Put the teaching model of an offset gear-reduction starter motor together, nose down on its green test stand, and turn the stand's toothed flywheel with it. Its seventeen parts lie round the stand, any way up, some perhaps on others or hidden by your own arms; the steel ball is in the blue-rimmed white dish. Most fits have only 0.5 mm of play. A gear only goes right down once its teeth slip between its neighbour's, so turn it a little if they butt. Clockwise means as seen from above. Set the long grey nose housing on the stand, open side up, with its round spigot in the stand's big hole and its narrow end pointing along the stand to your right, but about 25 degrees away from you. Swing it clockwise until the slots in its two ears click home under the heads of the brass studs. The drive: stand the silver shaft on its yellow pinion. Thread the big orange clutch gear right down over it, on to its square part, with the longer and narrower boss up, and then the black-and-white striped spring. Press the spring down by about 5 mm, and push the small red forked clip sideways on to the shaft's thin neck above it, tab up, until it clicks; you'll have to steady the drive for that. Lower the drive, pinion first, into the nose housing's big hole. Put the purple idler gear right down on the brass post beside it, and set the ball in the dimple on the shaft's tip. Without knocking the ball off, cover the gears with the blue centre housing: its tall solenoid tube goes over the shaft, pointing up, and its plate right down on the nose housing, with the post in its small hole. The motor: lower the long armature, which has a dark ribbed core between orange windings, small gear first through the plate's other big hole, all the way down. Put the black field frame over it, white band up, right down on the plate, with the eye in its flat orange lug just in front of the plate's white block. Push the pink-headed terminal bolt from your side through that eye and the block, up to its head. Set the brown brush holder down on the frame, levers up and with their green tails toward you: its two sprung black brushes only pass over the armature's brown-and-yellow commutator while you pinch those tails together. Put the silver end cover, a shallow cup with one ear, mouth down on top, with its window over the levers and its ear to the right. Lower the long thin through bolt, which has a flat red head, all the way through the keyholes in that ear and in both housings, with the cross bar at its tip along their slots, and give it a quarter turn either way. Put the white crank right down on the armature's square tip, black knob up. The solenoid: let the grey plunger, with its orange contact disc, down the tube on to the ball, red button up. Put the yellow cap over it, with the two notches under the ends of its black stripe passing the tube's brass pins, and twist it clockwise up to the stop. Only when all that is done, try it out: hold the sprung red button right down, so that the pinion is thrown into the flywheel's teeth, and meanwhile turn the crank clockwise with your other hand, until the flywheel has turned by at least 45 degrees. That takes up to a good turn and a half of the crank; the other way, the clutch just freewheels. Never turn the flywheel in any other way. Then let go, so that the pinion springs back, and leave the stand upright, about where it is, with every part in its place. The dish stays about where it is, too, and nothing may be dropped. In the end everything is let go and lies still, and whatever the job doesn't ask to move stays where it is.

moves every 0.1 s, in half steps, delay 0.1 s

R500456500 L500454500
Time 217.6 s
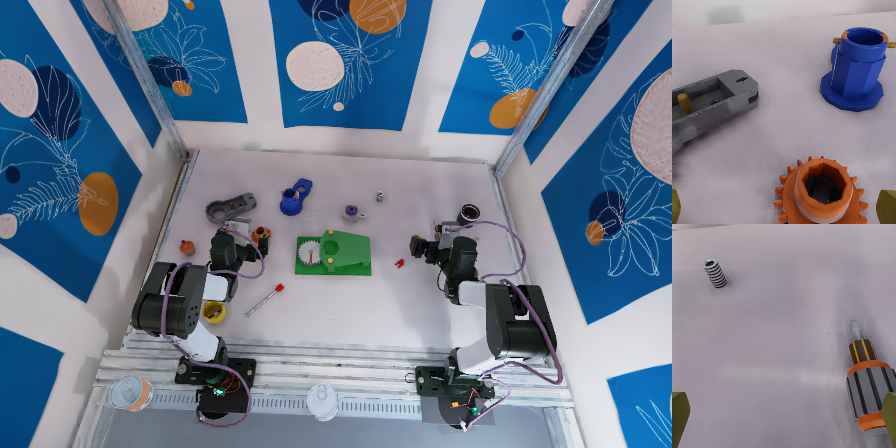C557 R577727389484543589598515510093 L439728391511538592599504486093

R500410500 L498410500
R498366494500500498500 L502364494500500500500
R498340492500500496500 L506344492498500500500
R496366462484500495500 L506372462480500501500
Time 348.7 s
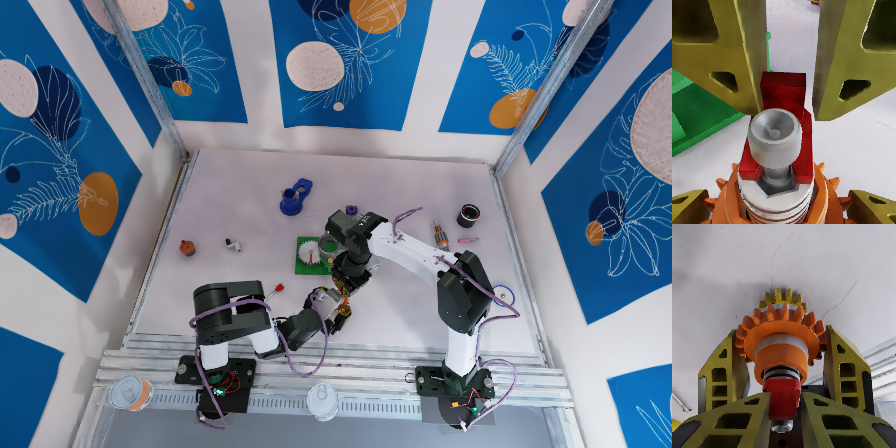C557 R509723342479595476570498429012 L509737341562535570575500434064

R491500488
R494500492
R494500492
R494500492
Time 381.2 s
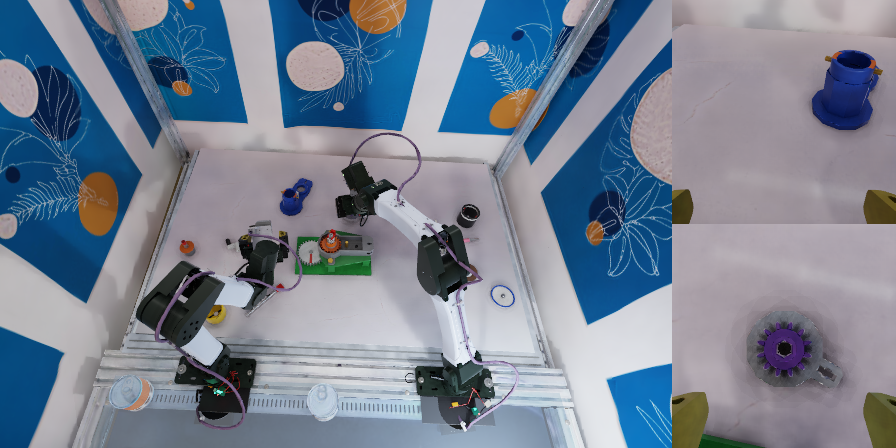C557 R519726413491587549598499520075 L452724387486534593599501514081

R500504498
hold
hold
hold
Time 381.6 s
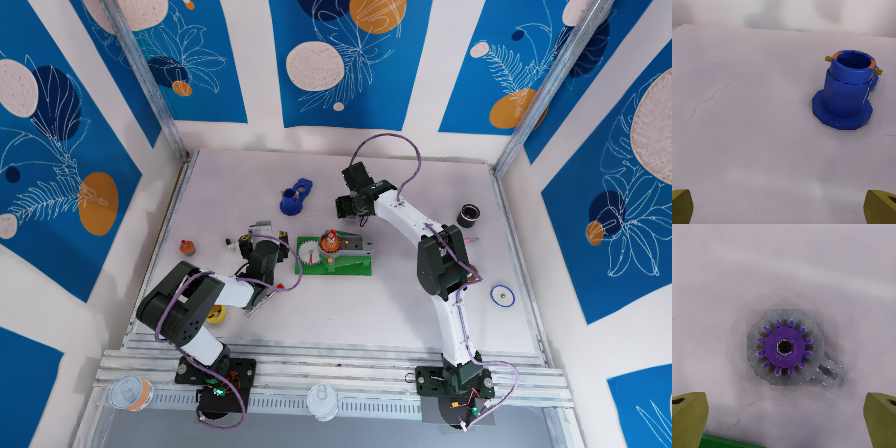C557 R519726413490587548598500520075 L452724387486534593599501514081

R498518510
R495534518
R495542522
R495554524
R497564524494502496500
R495572522492500496500
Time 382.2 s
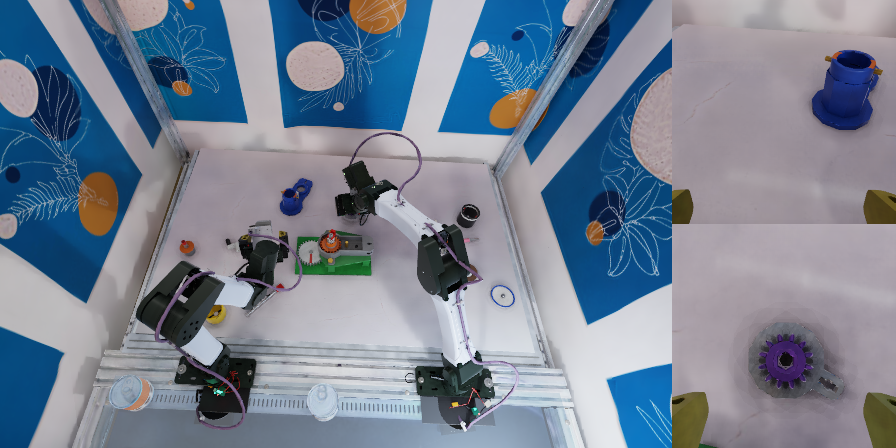C557 R519727415489586551598500520075 L452724387486534593599501514081

R495566522494500496500
R495554518
R493546520
R493546522
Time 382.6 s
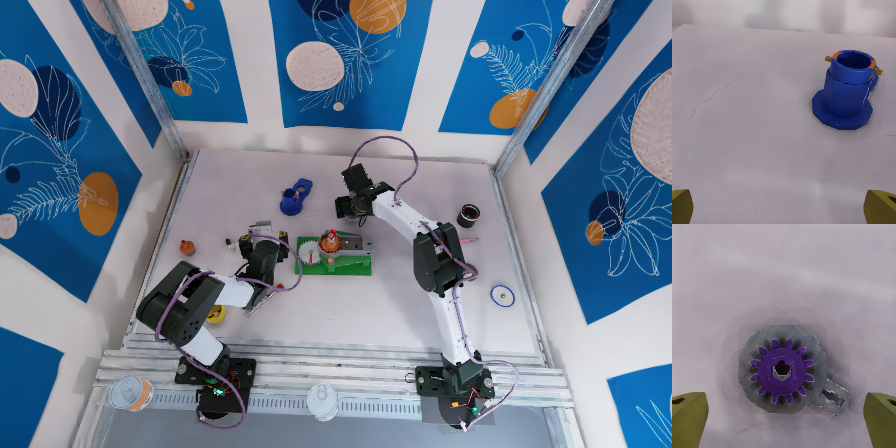C557 R519731416490586549598500520075 L452724387486534593599501514081

R493552522
R495552518
R497546514
R497540512
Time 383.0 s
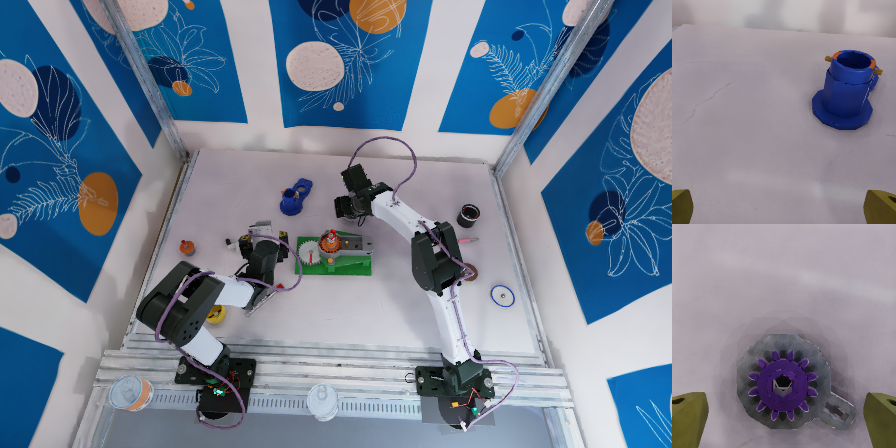C557 R518733418490586550598500520075 L452724387486534593599501514081

R497538512
R497538512
R498536506
R500526502
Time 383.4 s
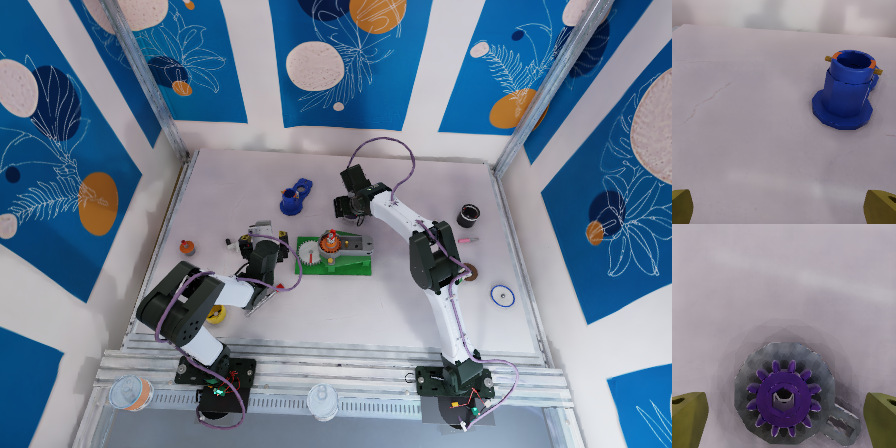C557 R518736419490586549598500520075 L452724387486534593599501514081

R498510500
hold
R498496502
hold
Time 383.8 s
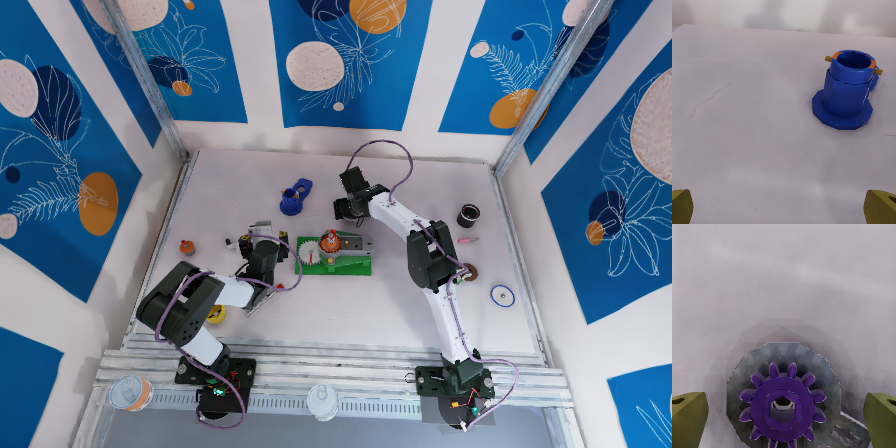C557 R518738420491587548598499520075 L452724387486534593599501514081

hold
R502502498
R502504498
R502504498
R502502498
R502504498
hold
R502504498
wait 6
R502502498
R502502498498500500460
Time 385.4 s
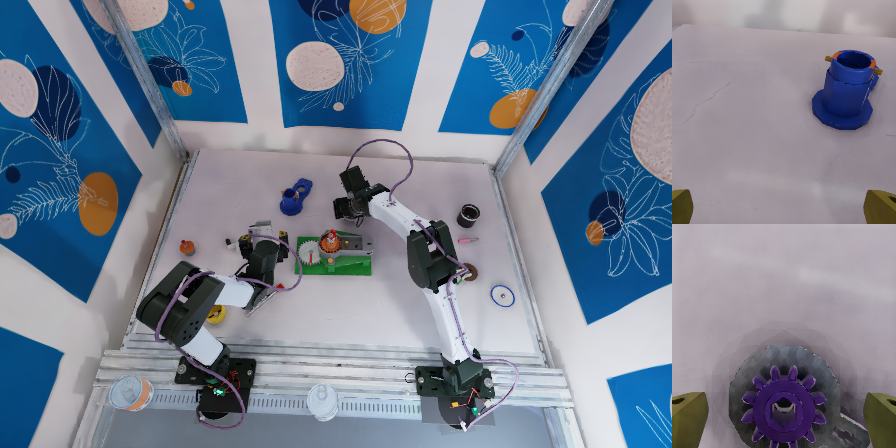C557 R518737420491587549598500520075 L452724387486534593599501514081

R502502498498500500460
R500502498498500500471
R500502498498500500488
R500502498500500500489
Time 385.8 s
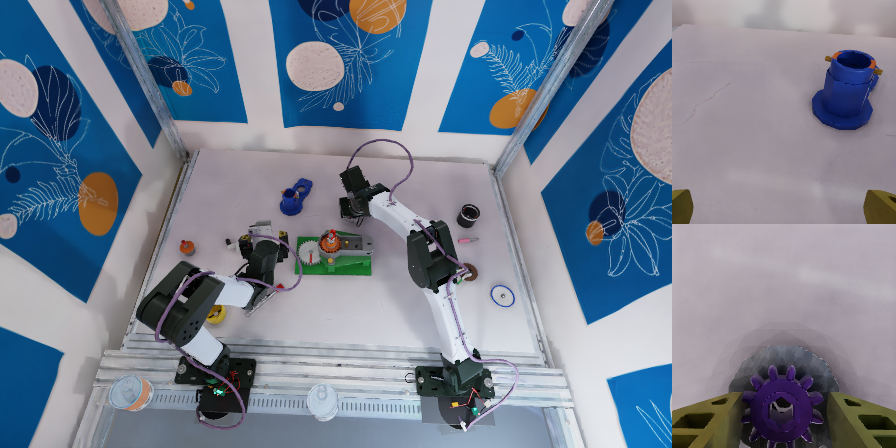C557 R518737420490587549598500520038 L452724387486534593599501514081

R500502498500500500489
hold
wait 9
R503482484494498496490
R505464470490494494490
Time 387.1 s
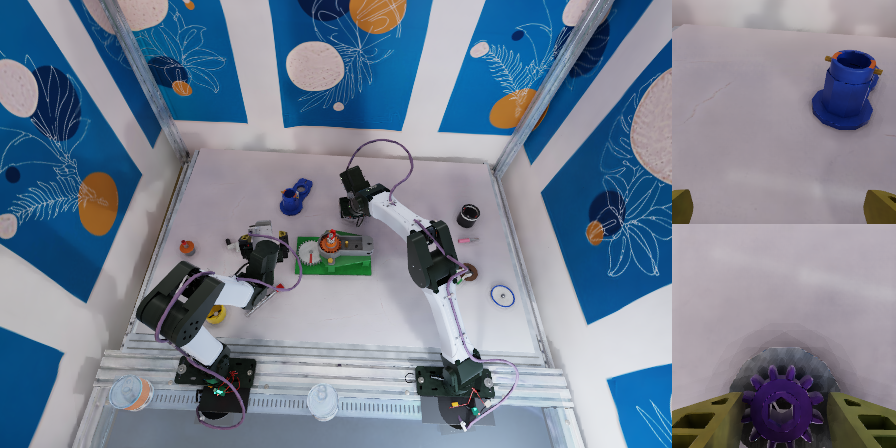C557 R518737420490587549598500520038 L452724387486534593599501514081

R492430458494478496490
R480394451500464500490
R477376429504452502490
R478364419508446504490
R478370407508442504490
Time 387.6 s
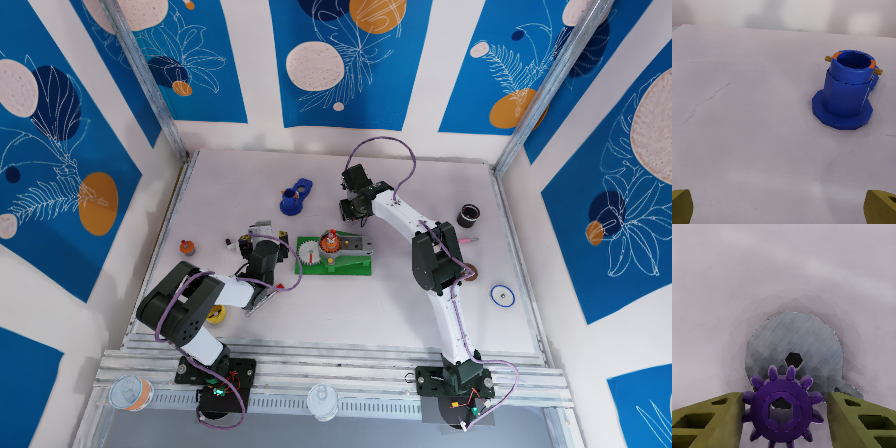C557 R518732413486589543594499533038 L452724387486534593599501514081

R472382403506438504490
R469402399504438504490
R471412397504438502490
R476428421504454502490
